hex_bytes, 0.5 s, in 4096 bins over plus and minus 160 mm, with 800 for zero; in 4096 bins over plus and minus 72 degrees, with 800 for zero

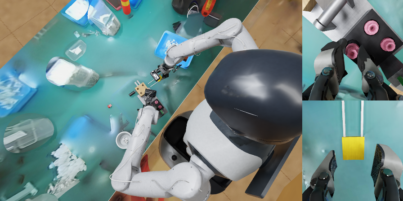R 69 1134 413, -34 91 -24, -59 0 81, 53. L 10 1088 190, 7 92 39, 99 0 -16, 14. Camera 1179, 1 98 20, 100 -1 0

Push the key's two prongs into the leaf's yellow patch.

7B27F58B18008008008F97BD80886D7E57FF803FFF
